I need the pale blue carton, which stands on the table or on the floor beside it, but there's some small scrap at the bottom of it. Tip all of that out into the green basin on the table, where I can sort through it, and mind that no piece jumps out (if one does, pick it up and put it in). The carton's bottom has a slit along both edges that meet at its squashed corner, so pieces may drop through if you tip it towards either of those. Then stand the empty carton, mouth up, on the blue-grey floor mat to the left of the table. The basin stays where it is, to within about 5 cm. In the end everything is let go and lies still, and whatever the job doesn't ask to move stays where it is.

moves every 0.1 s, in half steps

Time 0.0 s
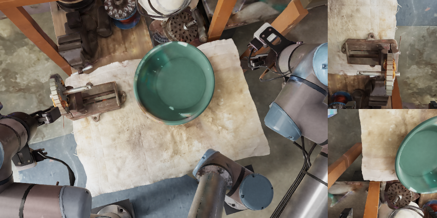C575 R570681339490587548403502475087 L413683297488587547403501474087

R508512501498500500464
R516524503496500499464
R537562507490502500464
R557596511486502499490
R583636514478504500479
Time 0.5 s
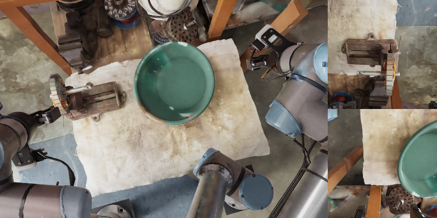C575 R573687340490589545403502475054 L413683297488587547403501474087

R601668515470506498494
R615690518464506499500
R623702517458508498500
R627708518456508498500
R627712516454508497500
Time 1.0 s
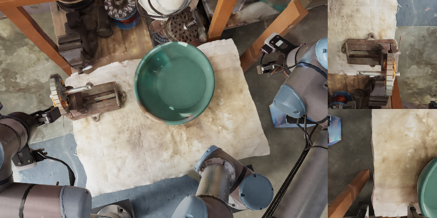C575 R590715343492596528402498479051 L413683297488587547403501474087

R627712516452508497500
R627714516452508495500
R628712514450510495500
R630712514450510495500
R630712514450510495500
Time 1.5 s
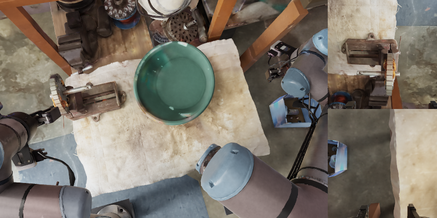C575 R609746345495600503401495484051 L413683297488587547403501474087

R629710516451510493500
R629710516451510493500
R629710516451510491500
R629712516451510491500
R631712517451508491500
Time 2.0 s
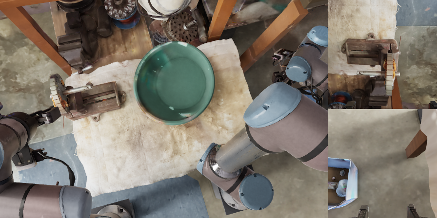C575 R629778348498597477401496491051 L413683297488587547403501474087

R631712517453508491500
R631712517455508491500
R621698515461506493500
R612686513465506491500
R588648511472504495500
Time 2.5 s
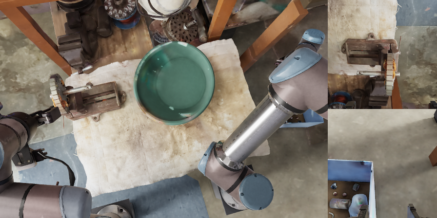C575 R647808351501590456400498495051 L413683297488587547403501474087

R568616507480504496500
R544574504488502498500
R528544501492502499500
R516524501
R508512500
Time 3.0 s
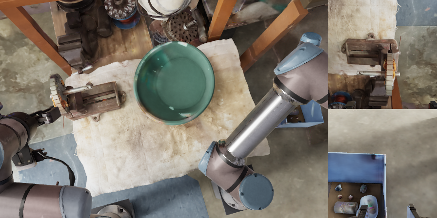C575 R654819351501587450400499496051 L413683297488587547403501474087

R504506499
R502504500
hold
hold
hold
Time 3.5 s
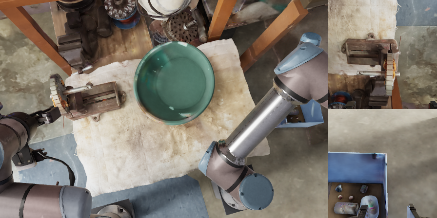C575 R654820351501586450400500497051 L413683297488587547403501474087

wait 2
R502508488
R504516478
R508544459
R509570443500498500500
R508586436
R506592436
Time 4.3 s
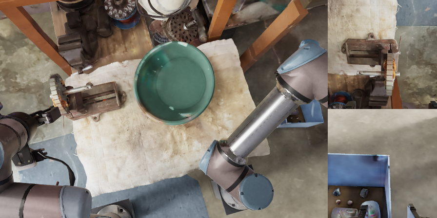C575 R656827345502586450400500496051 L413683297488587547403501474087

R503590440500498500460
R500586445500498500460
R501576453500500500460
R500566459
R499546471500500500463
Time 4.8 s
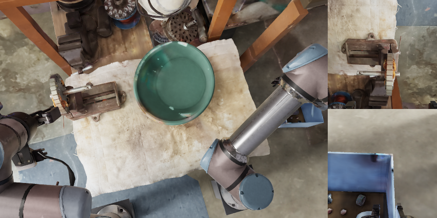C575 R656839338502586450400500496017 L413683297488587547403501474087

R499530482500500500477
R500516490500500500488
R499508494500500500488
R501506496500500500495
R496500497500500500495
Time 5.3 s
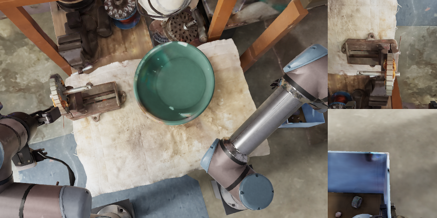C575 R656842337502586450400500496005 L413683297488587547403501474087

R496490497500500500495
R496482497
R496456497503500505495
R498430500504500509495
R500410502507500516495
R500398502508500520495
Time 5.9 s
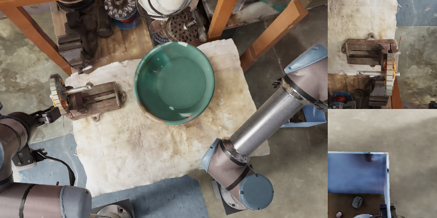C575 R656835336499587451400496496005 L413683297488587547403501474087

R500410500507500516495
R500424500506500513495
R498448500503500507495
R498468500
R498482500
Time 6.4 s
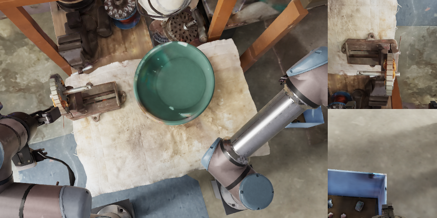C575 R656825336494588453401491496000 L413683297488587547403501474087

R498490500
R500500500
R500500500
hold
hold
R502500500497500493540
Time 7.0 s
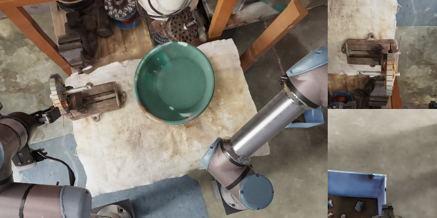C575 R656824336494588453401491496000 L413683297488587547403501474087

R502500500496500489540
R504500499493500482540
R502500498492502480540
R502516498493502484537
R500530498496500489522
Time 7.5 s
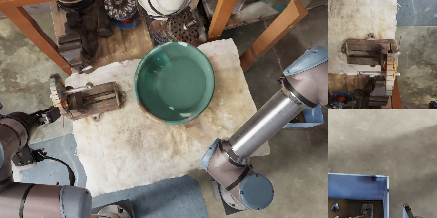C575 R656825336500587450400498497040 L413683297488587547403501474087

R500554498497500493512
R498574500498500498511
R498584500498500498460
R500588500500500500460
R500580500500500500460
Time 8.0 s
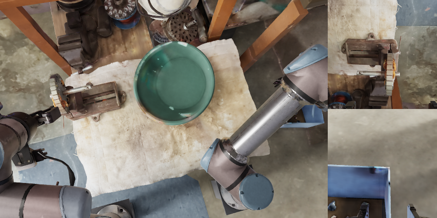C575 R656835336502586449400500497044 L413683297488587547403501474087

R500570500
R500550500500500500463
R500532500500500500477
R500518500500500500488
R502510500500500500488
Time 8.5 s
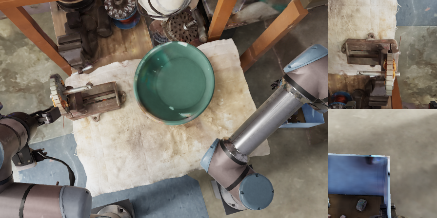C575 R656841336501586449400500497005 L413683297488587547403501474087

R502504500500500500495
R498498500500500500495
R498500500500500500495
hold
R498490500
R498480500
R496456499501500504495
R498430502504500509495
R500412502508500514495
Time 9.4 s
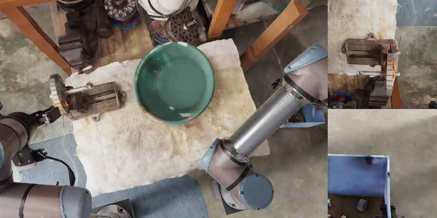C575 R655837336500586450400498497005 L413683297488587547403501474087

R500400502509500518495
R500412502507500516495
R500426502506500511495
R500450502503500507495
R500468500
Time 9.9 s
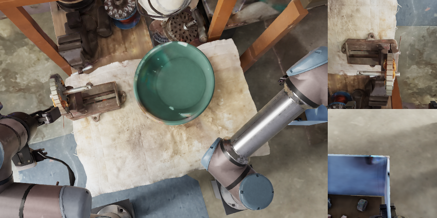C575 R655826336494588453400491497005 L413683297488587547403501474087

R500482500
R500490500
R500494500
R502496500
hold
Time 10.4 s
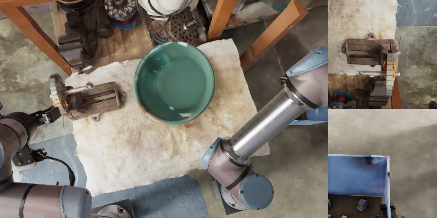C575 R655824336493588453401491497005 L413683297488587547403501474087

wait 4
R496486501
R491474502
R478432506502500502495
R466396508501500504495
R451350509503500507495
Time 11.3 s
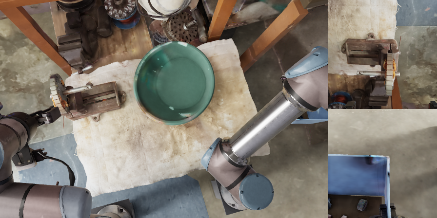C575 R654817336493588453401490496005 L413683297488587547403501474087

R439316509504500509495
R426292506504500509495
R416278504504500509495
R404274504503500507495
R394274502
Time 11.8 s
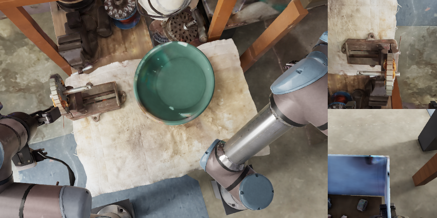C575 R643786337489588455401486496005 L413683297488587547403501474087

R383278504
R375280505
R360290506
R348296506
R336308508
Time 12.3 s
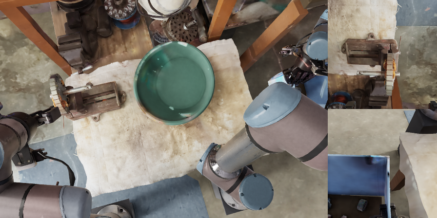C575 R624754338488588455401485496005 L413683297488587547403501474087

R325318510
R313332511
R304342514
R293356516
R285366516500498498495
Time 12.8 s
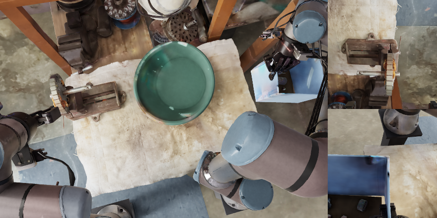C575 R596729341488589455401485496005 L413683297488587547403501474087

R277380517
R273390518
R266402519502496500495
R264410520502496502495
R262422522505496515495
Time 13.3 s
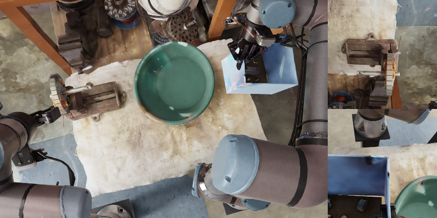C575 R561712344489589456401485494005 L413683297488587547403501474087

R260432522509496528495
R268444523516496546495
R274452524521496561495
R290460525526496576495
R301466527531496585495
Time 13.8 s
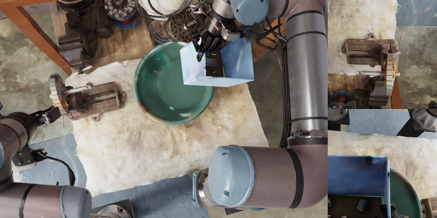C575 R527704347468587463408462490005 L413683297488587547403501474087

R317474528533496594495
R329480533534496598495
R349490534531496593495
R367496536530496587495
R396500531523498570494
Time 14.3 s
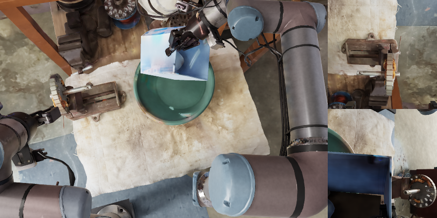C575 R502702352431567474436426479005 L413683297488587547403501474087

R421504528519500552494
R450506519512500535494
R471506515506500520494
R484504509504500511495
R493504507
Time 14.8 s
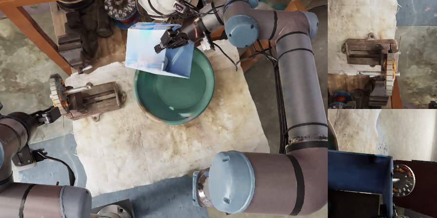C575 R495702354420556478450418474005 L413683297488587547403501474087

R495502503
R498502502
hold
hold
hold
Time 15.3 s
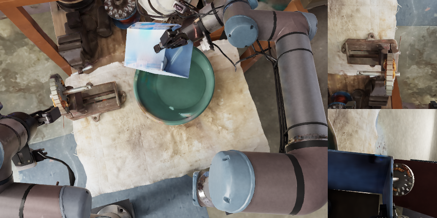C575 R494702355419555478451417473005 L413683297488587547403501474087

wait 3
R502500500501500506494
R502498500504500511495
R504498499507500526494
R507496497513500541495
R511498496515500550494
R513500494518500556495
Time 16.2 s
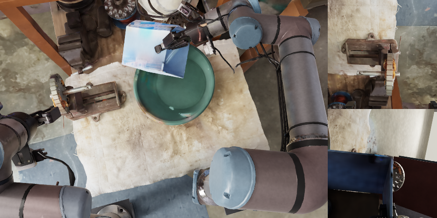C575 R495702354412543480464412469005 L413683297488587547403501474087

R519510495518502554495
R523518494519502552494
R528524493515502548495
R532526492514502543495
R538526491513502541494
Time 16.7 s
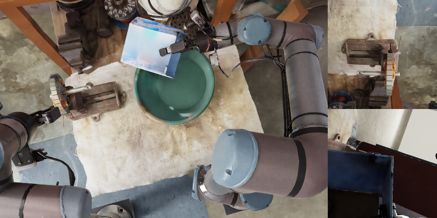C575 R498705353404520483488408462005 L413683297488587547403501474087

R543526488513502539495
R550524485511502537495
R554520484511500537495
R559518481511500537495
R561516479511500537495
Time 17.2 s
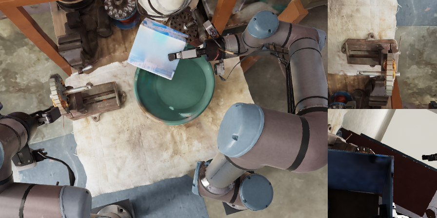C575 R506709351401502484506410456005 L413683297488587547403501474087

R563514479511500537494
R565512478511500537494
R565512478511500537494
R563512477511500537494
R561512479512500535494
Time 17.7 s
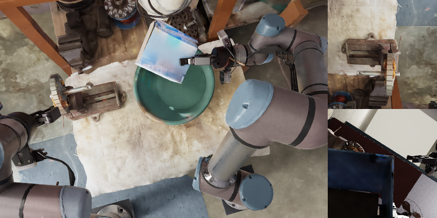C575 R515711348403484483522416450006 L413683297488587547403501474087

R559512479512500535494
R557514480510500534494
R555516480510500532494
R552518481510500532494
R552518481510500532494
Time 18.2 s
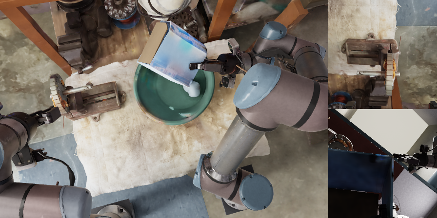C575 R524714345407469482535424446006 L413683297488587547403501474087

R550518483510500532494
R550518483508500532494
R548518483508500532494
R548518483508500532494
R548516483510500532494
